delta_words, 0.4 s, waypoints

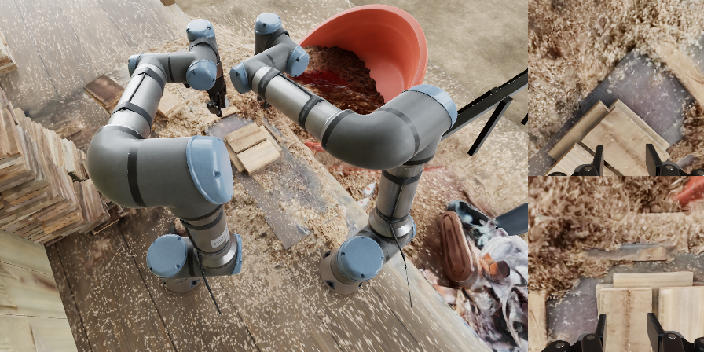R 14 798 757, -3 100 -2, 54 0 -84, 41. L -141 790 709, 7 100 -2, 22 0 98, 43. Camera 984, 2 88 48, 100 -2 0

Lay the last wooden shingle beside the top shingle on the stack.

R right 1 up 3 tipaway 0 L down 3 away 1 tipaway 0 open 1
